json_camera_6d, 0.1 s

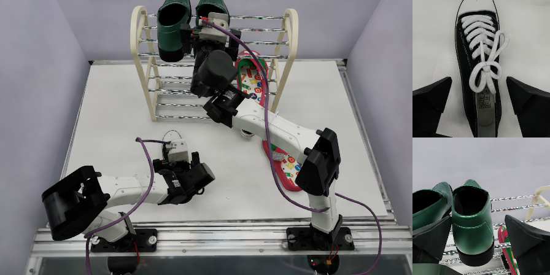R 18 -277 741, 14 -94 30, 99 14 -3, 88. L -97 107 967, -18 -43 88, 98 -18 12, 88. Camera 948, 0 -50 -87
{"right": {"position": [0.018, -0.277, 0.741], "rotation": [0.009, -0.299, -0.954, 0.990, 0.136, -0.033], "gripper": 0.088}, "left": {"position": [-0.097, 0.107, 0.967], "rotation": [-0.109, -0.883, -0.456, 0.977, -0.180, 0.116], "gripper": 0.088}}

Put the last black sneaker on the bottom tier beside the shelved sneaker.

{"right": {"position": [0.008, -0.217, 0.728], "rotation": [0.006, -0.342, -0.940, 0.991, 0.127, -0.039], "gripper": 0.088}, "left": {"position": [-0.095, 0.105, 0.974], "rotation": [-0.117, -0.883, -0.455, 0.977, -0.185, 0.108], "gripper": 0.088}}
